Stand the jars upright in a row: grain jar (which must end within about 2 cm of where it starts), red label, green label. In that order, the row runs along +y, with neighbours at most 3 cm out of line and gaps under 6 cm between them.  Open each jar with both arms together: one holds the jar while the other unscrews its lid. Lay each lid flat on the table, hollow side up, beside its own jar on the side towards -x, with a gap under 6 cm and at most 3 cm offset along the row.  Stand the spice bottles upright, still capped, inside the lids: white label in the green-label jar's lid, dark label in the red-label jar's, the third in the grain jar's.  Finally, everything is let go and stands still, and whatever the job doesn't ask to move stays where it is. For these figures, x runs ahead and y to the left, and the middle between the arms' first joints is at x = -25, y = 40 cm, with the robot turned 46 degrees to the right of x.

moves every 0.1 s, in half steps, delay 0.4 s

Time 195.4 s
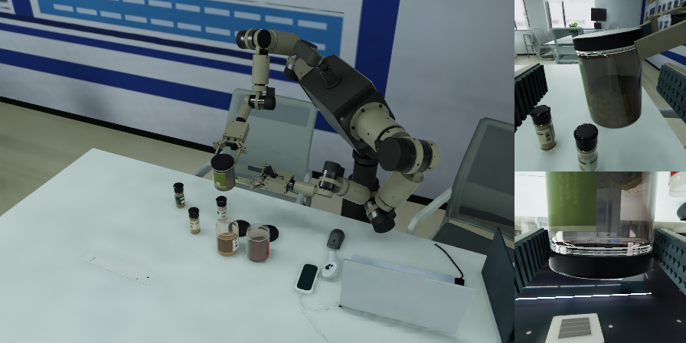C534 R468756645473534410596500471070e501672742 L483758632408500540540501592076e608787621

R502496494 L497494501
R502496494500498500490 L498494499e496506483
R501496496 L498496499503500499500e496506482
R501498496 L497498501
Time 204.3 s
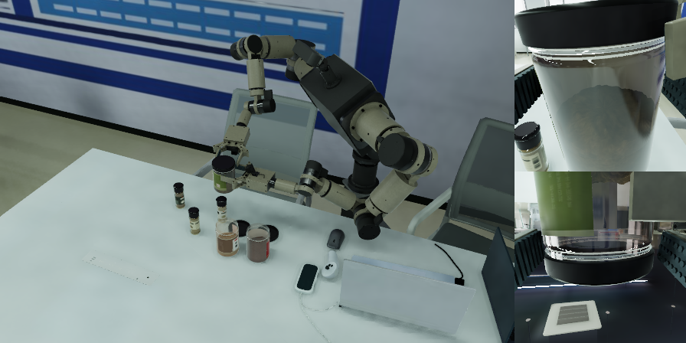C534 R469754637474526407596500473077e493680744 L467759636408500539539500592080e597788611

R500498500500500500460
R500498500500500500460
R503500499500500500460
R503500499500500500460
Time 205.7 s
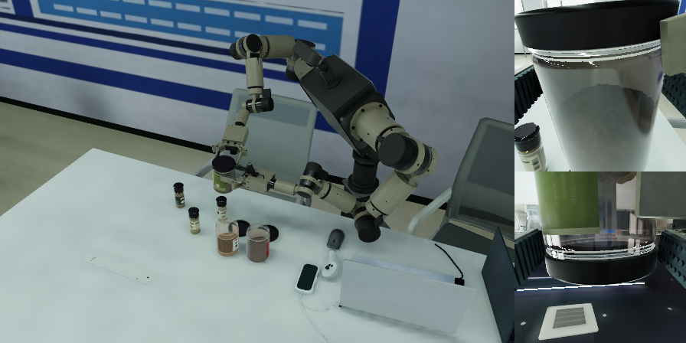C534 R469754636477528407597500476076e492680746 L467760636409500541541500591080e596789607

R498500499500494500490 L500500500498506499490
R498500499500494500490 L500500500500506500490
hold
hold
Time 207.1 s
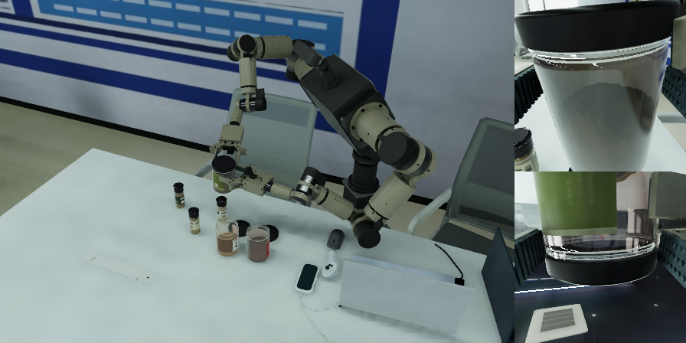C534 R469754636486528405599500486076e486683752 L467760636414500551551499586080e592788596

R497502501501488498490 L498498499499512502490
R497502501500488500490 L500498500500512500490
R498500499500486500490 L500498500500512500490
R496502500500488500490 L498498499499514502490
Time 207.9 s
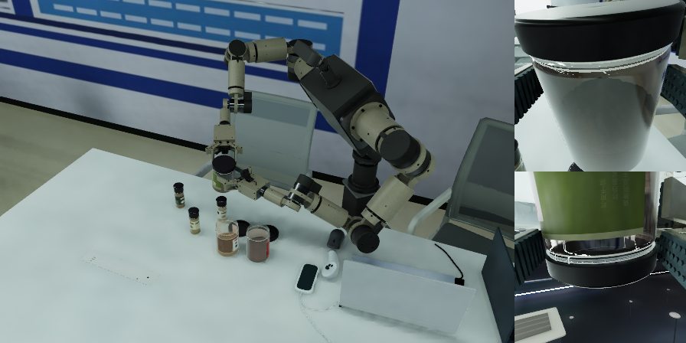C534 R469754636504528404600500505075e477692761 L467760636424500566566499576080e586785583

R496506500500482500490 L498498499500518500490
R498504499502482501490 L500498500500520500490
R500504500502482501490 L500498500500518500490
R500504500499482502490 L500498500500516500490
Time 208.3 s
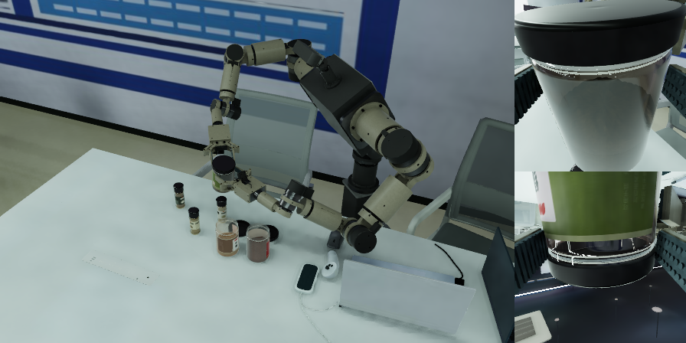C534 R468754636517527405598500517072e475698762 L467760636434500575575499566080e580780577

R498506499500486500460 L500496500499516502490
R500506500502488501460 L500496500499512502490
R500506500502490501460 L500496500500510500490
R502504501500492500460 L499496502500508500490
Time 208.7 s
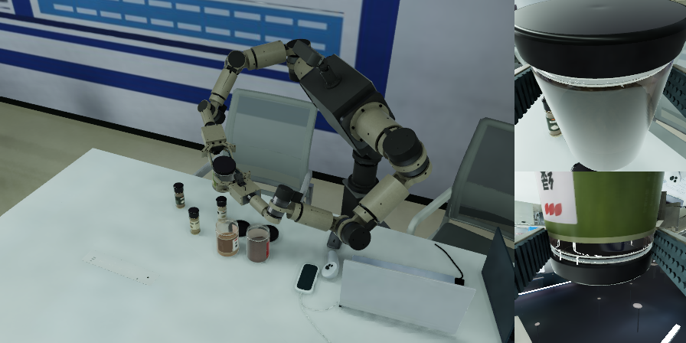C534 R468754636532527409594500533067e477703756 L467760636447500585584499553081e572774573

R502504501
R500504500
R502504501
R502504501
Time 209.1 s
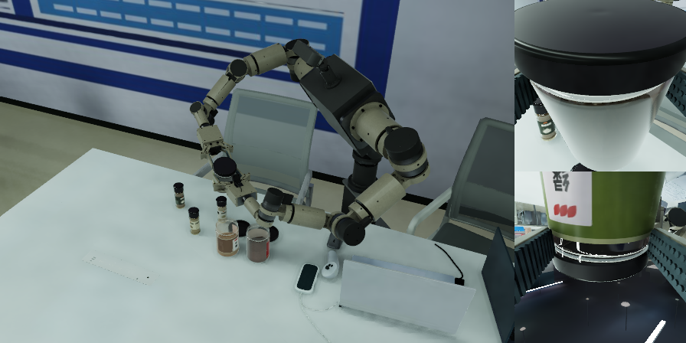C534 R468754636538527412592500540065e478709751 L467760636453501588588500547082e568770572

R502504501
R500504500
hold
R502504501
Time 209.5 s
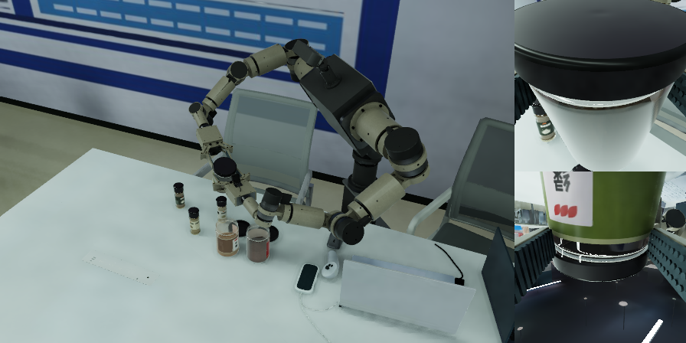C534 R468754636539527412591500540065e478711750 L467760636454501589589500546082e567769572

R501504503
R501504503
hold
hold
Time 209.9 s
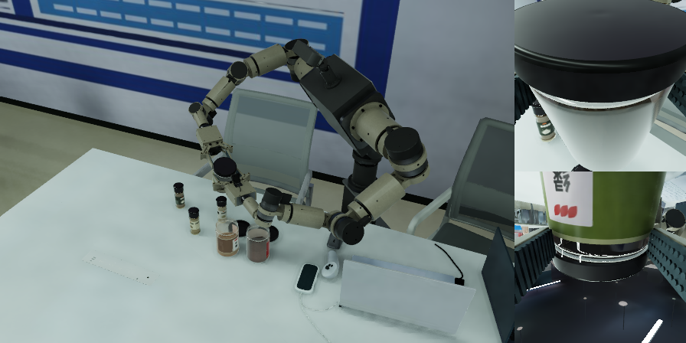C534 R468754636539527412591501540065e479711750 L467760636454501589589500546082e567769572

hold
hold
R500500500
R500496500
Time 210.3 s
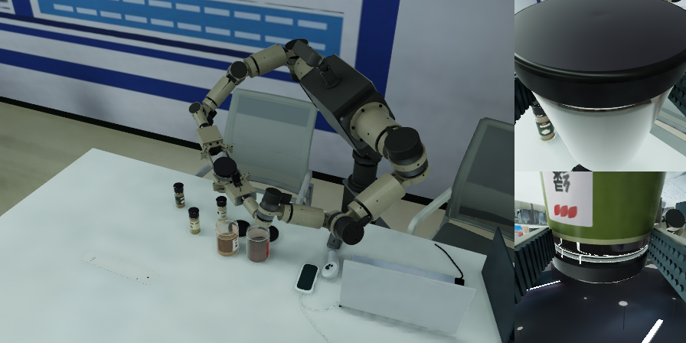C534 R468754636539527412591500540065e478710751 L467760637454501589589500546082e567769572

R501486498498500499490
R501478496494500498490
R501476496493498497460
R501482498494500498460
R501484498489500496460
R501476498479500492460
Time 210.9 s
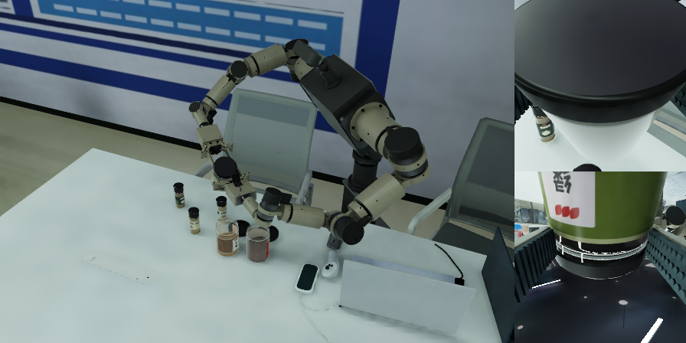C534 R468751636539525411591500540060e478710750 L467760637454500589589500546082e567769572

R501488498487500495471
R500500500498500499489
hold
R499504502
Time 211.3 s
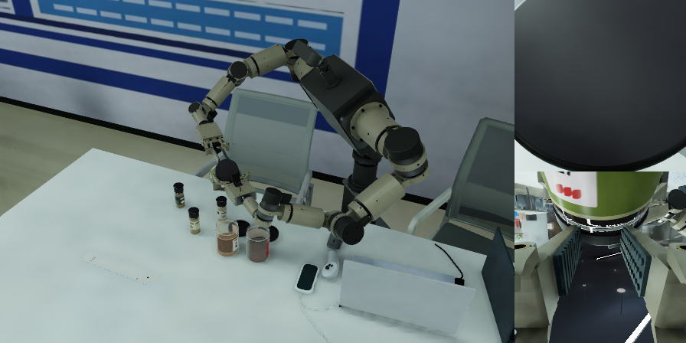C534 R469746635540516410591501541021e478711751 L467760637454500589589500546082e567769572

R499504502
hold
hold
R499502504
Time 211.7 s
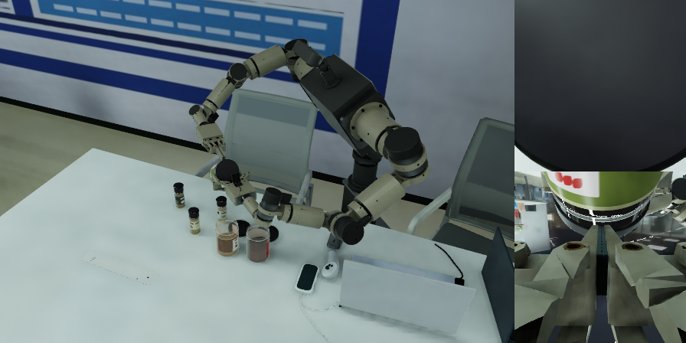C534 R469745635540512409591502541000e478713751 L467760637454500589589500546082e567769572

R498502506
R495502509
R494500511
R493500512
R493500514
R495500509
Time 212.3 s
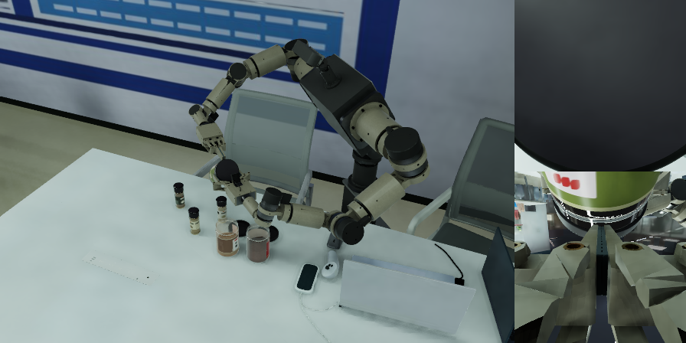C534 R468745635541512409591501541000e478712751 L467760637454500589589500546082e567769572

R495500509
R493500512
R493500512
R495500507
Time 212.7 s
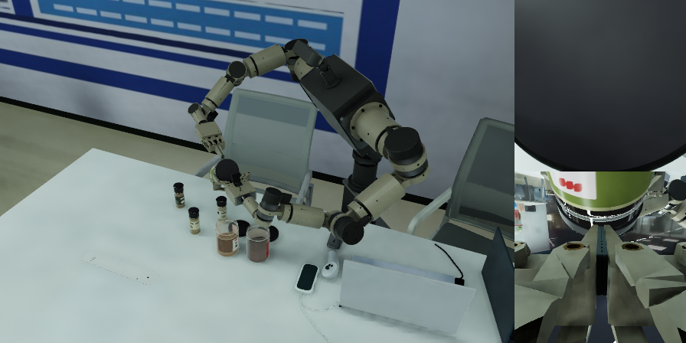C534 R467745638541512409591501541000e477711753 L467759637454500589589500546082e567769572

R495500507
R495500509
R495500509
R495500509
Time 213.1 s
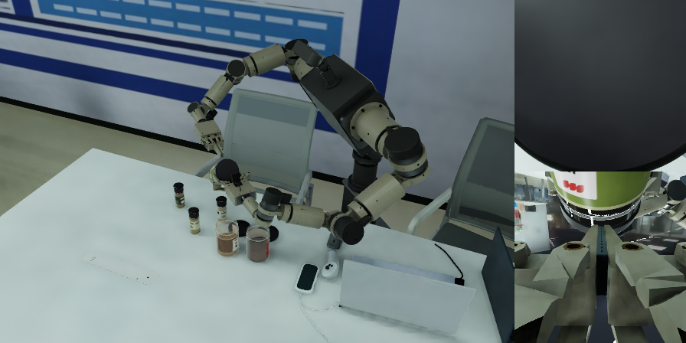C534 R467745640541512409591501541000e476711755 L467759637454500589589500546082e567769572

R495500507
R495500507
R498500506
R498500506
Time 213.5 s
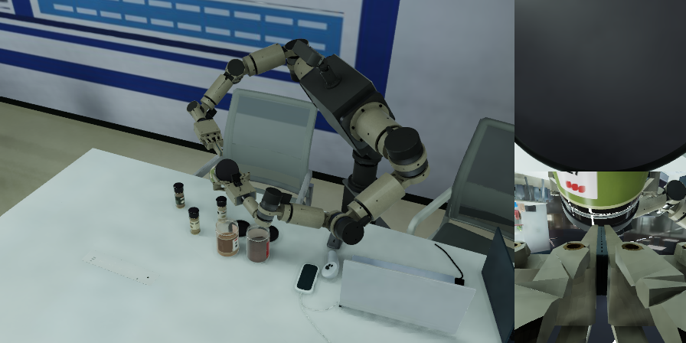C534 R466744642541512409591501541000e476710756 L467759637454500589589500546082e567769572

R496500505
R496502505
R496502505
R496500505
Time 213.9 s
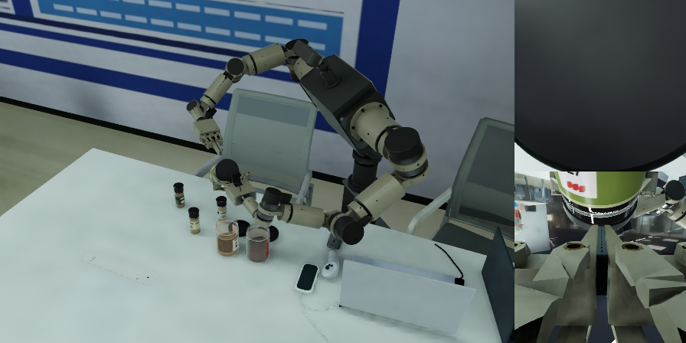C534 R465744643541512409591501541000e475710757 L467759637454500589589500546082e567769572

R496500505
R499502504
R499502504
R496500505
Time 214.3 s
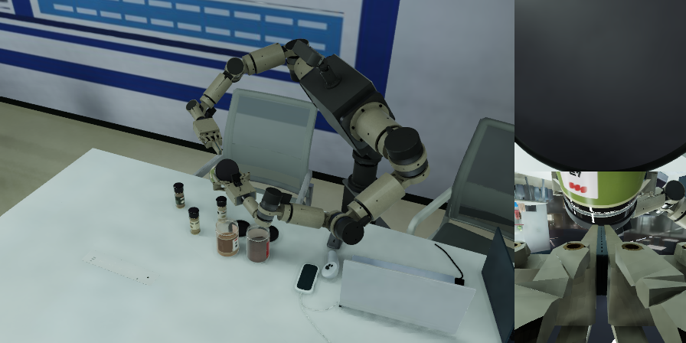C534 R465744644540512409591502541000e475709757 L467759637454500589589500546082e567769572

R496500505
R496500505
R499500504
hold
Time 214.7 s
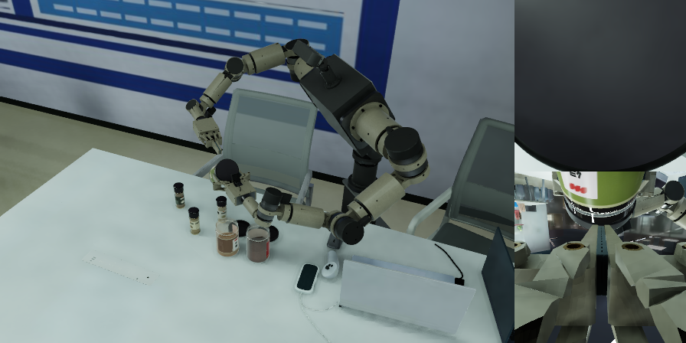C534 R465744644541512409591502541000e475709758 L467759637454500589589500546082e567769572

hold
hold
R494512504
R493524508
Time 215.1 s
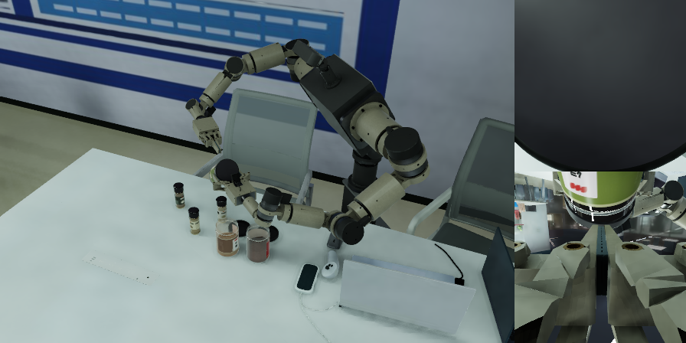C534 R464744645541512409591501541000e474709759 L467759637454500589589500546082e567769572

R495528509
R493526508
R492526510
R494526511
R492526510
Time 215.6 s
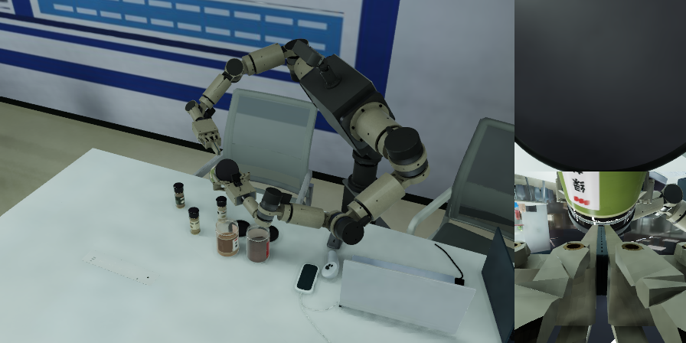C534 R463747646540512409591502541000e474711759 L467759637454500589589500546082e567769572

R496516505
R500512500
R500514500
R499512502
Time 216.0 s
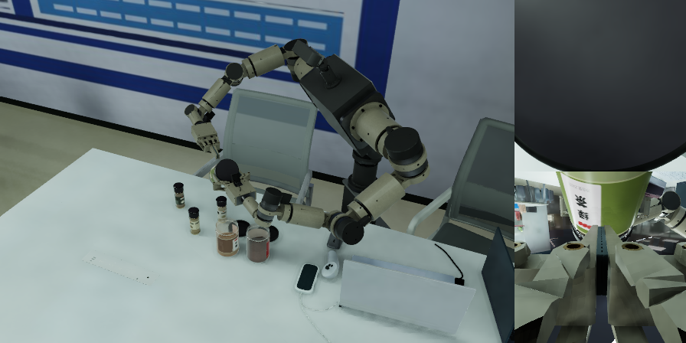C534 R462752648540512409591502541000e474716759 L467759637454500589589500546082e567769572

R500510500
R500510500
R500510500
R500510500
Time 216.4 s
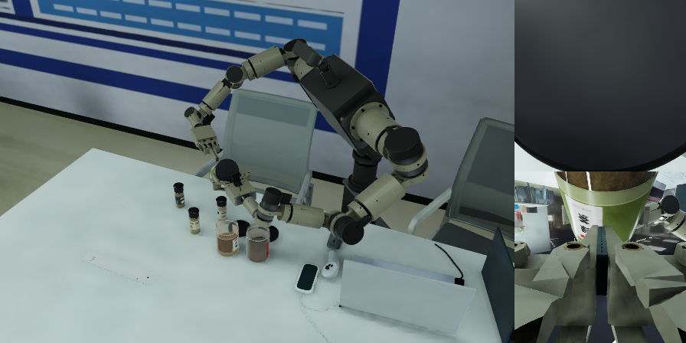C534 R461755649540512409591502541000e475719758 L467759637454500589589500546082e567769572

R501508498
R501510498
R503512499
R503512499
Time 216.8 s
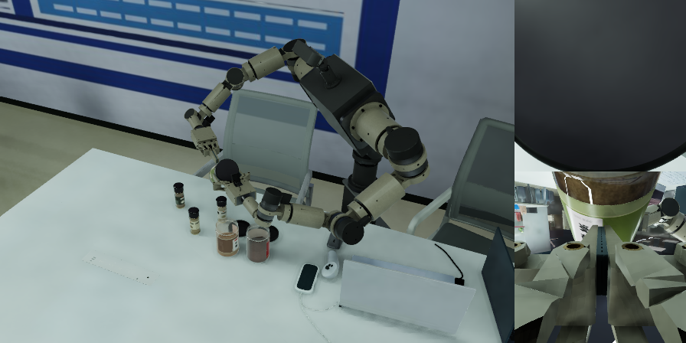C534 R461757649540513409591502541000e475721757 L467759637454500589589500546082e567769572

R501512498
R501514496
R504514495
R504514495
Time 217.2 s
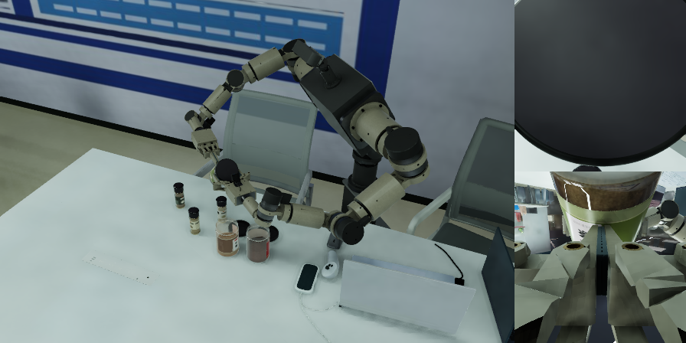C534 R461759648540513409591502541000e475723757 L467759637454500589589500546082e567769572

R502514494
R502514494
R504514495
R505512493
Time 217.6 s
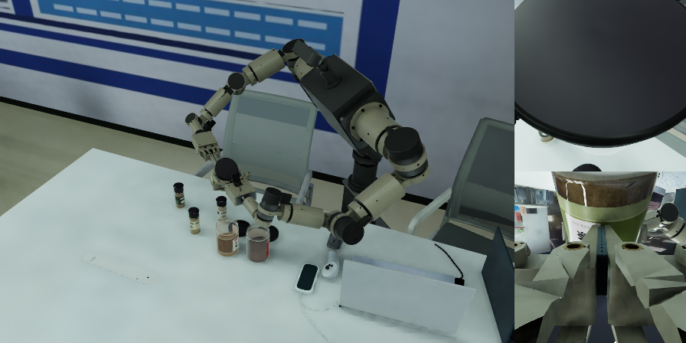C534 R462762648540513409591502541000e476726755 L467760637454500589589500546082e567769572

R505512493
R505512493
R505510493
R502506494
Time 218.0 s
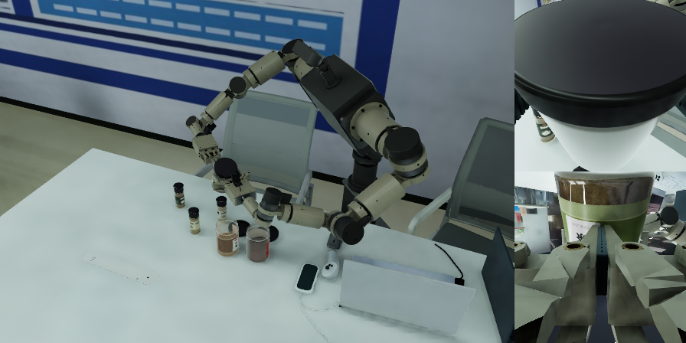C534 R462765646540513409591502541000e478730753 L467759637454500589589500546082e567769572

R501504496
R498502506
R493500514
R493500514
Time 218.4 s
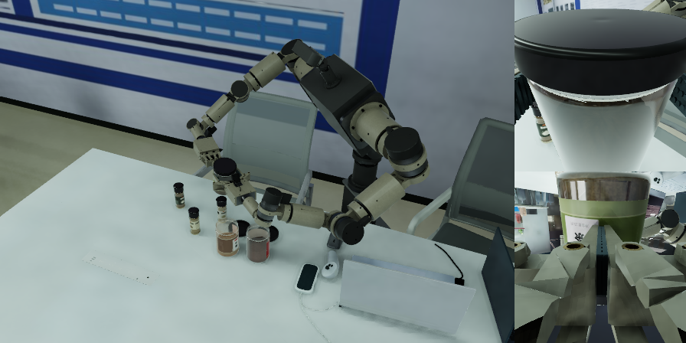C534 R463767645540513409591502541000e480732751 L467759636454500589589500546082e567769572

R494490511
R494480511e486470516
R494476511
R494476511
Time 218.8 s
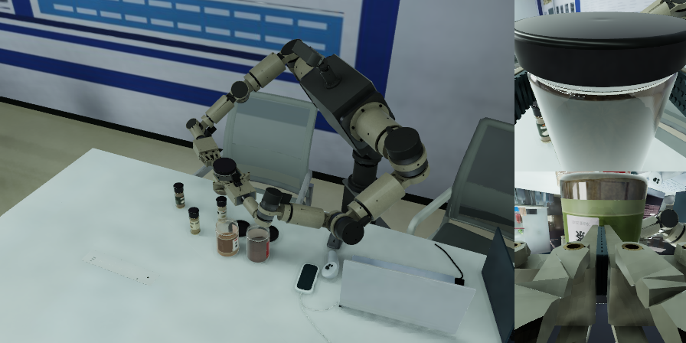C534 R463767647540512409591502541000e480733752 L467759637454500589589500546082e567769572

R494474511
R494474511
R495486507
R497496501
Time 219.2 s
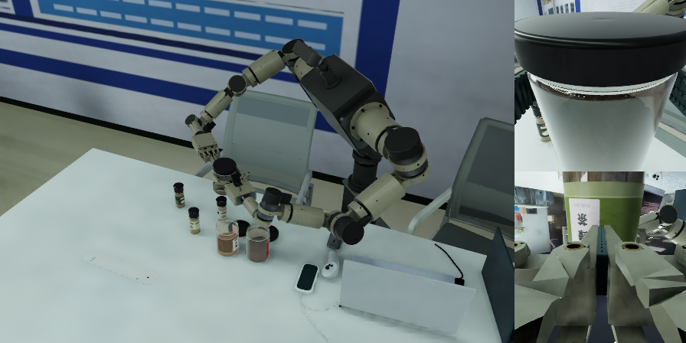C534 R461763649540512409591501541000e477727755 L467759637454500589589500546082e567769572

hold
hold
hold
R507498494506500502540
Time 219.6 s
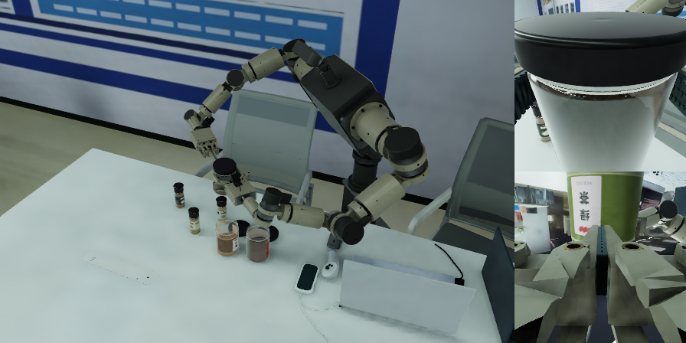C534 R460759650540513409591502541000e475722757 L467759637454500589589500546082e567769572

R510492485513500505540
R510488485515500506540
R509490486511500504540
R509492488511500504535
R505494491507500503523
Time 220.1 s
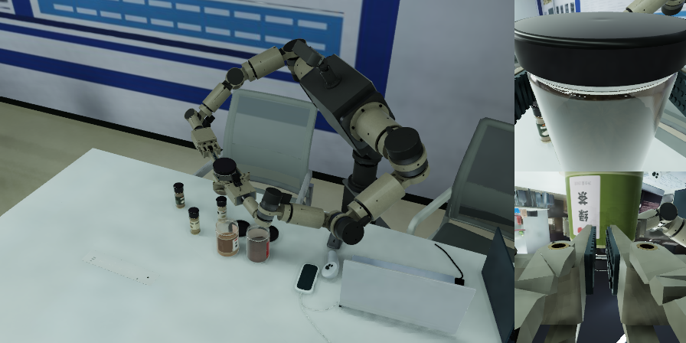C534 R461759649540516410591501541017e475719757 L467759637454500589589500546082e567769572

R505494491506500502509
R506496489
R506496489503500503500
R505496491
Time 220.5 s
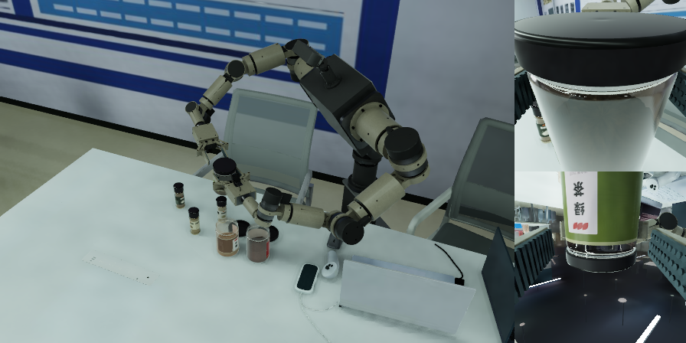C534 R463757646539525412591500541070e476711756 L467759637454500589589500546082e567769572

R505496493504500501500
R503498493
R503496493504500501500
R504498495
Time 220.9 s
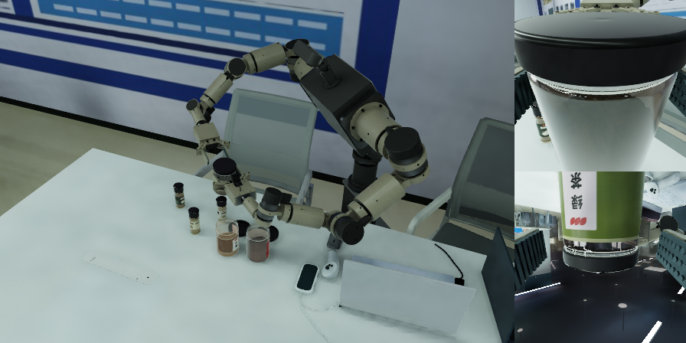C534 R464756644539529412591501541075e477708755 L467759637454500589589500546082e567769572

R502498494
R502498494502500501500
R503498497
R503498497
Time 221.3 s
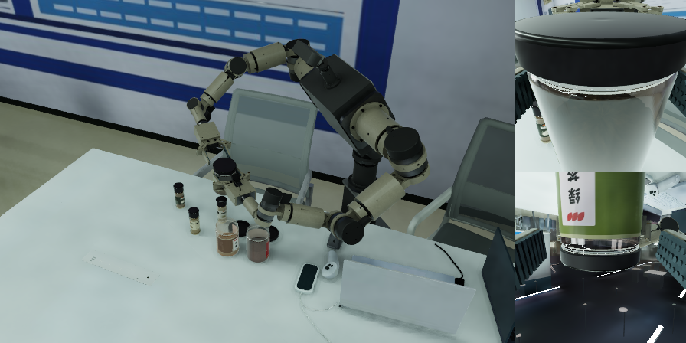C534 R465755643538531413591500541075e477707754 L467759637454500589589500546082e567769572

R501498496502500501500
R501498496
R501498496502500501500
R501498496
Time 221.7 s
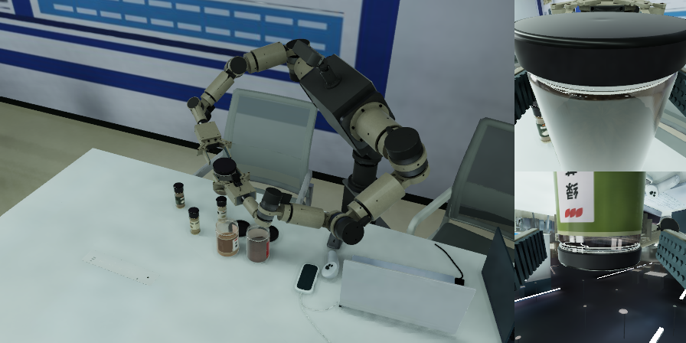C534 R466755642538532414591500541075e478706753 L467759637454500589589500546082e567769572

R501498496502500501500
R501500496
R501498496502500501500
R501498496
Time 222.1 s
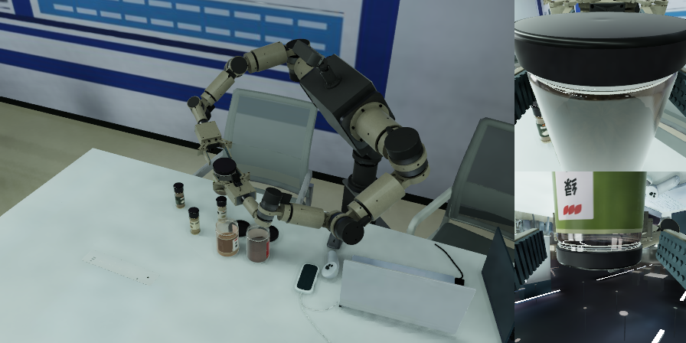C534 R466755641538534414591500541075e478705752 L467759637454500589589500546082e567769572

R501498496
hold
hold
hold
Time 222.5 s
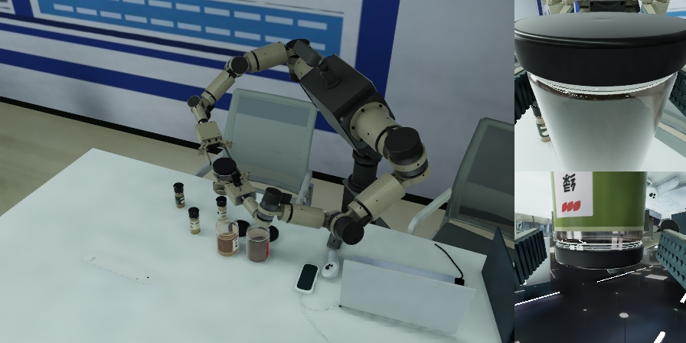C534 R466754640538535414591500541075e479705751 L467759637454500589589500546082e567769572

hold
R502500494
R503502491
R503502491
R503500491
R503500493
R503500493
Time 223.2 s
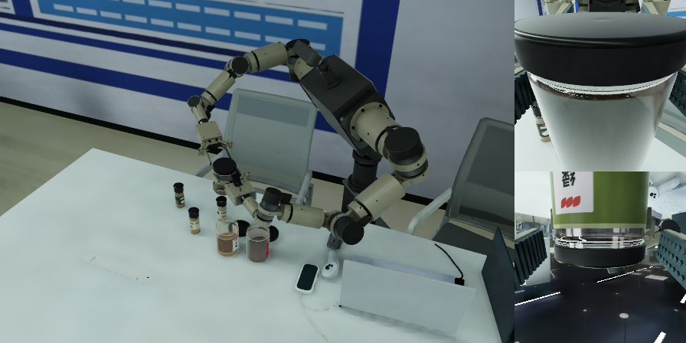C534 R467754639538535414591500541075e479705751 L467759637454500589589500546082e567769572

R505500493
R504502495
R502500494
R501500496
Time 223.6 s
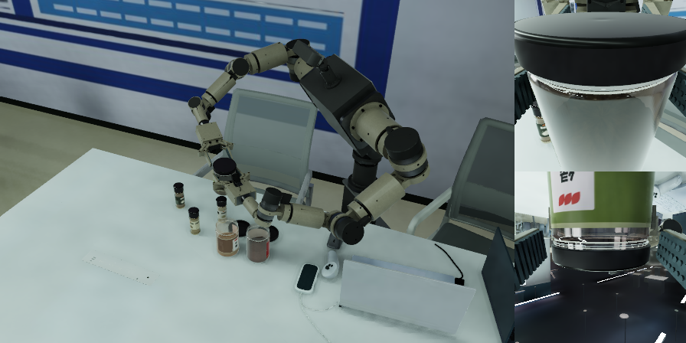C534 R467754637538535414591500541075e480706749 L467759637454500589589500546082e567769572

R501500496
R502500494
R502502494
hold
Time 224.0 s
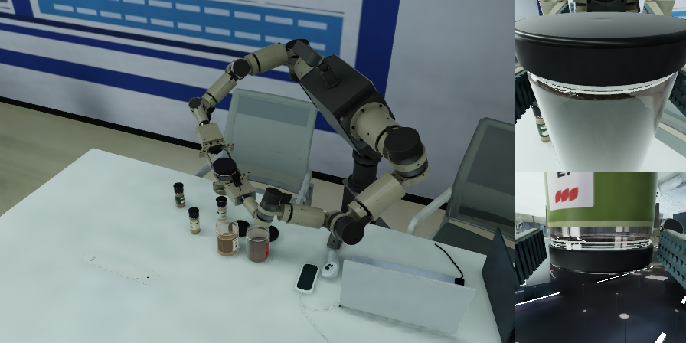C534 R468754636538535414591500541075e480707748 L467759637454500589589500546082e567769572

R501500498
R501500496
R501500496
R501500496
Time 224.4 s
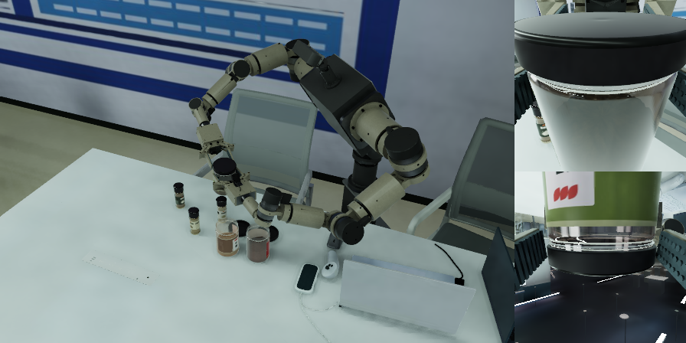C534 R468755635538535414591500541075e481707747 L467759637454500589589500546082e567769572

R502500494
R503500497
R503500499
hold
